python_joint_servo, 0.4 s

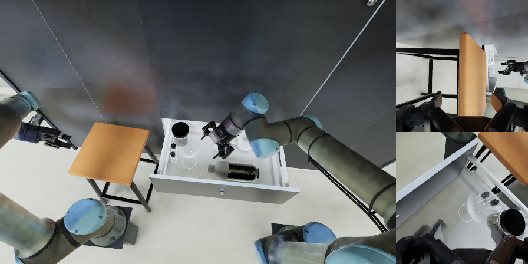R joints 111 -97 122 -122 -66 69, 313 -4 401, -6 43 -90, 73 64 25, 88. L joints 134 -71 105 -71 -133 -113, 293 601 361, 4 -91 -42, -3 -42 91, 88. Camera -104 19 1160, 54 3 -84, 10 -99 3
right.servo_j([1.932, -1.688, 2.131, -2.123, -1.145, 1.203])
right.gripper.move(0.088)
left.servo_j([2.334, -1.232, 1.838, -1.235, -2.319, -1.965])
left.gripper.move(0.088)

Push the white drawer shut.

right.servo_j([1.975, -1.736, 2.147, -2.121, -1.218, 1.172])
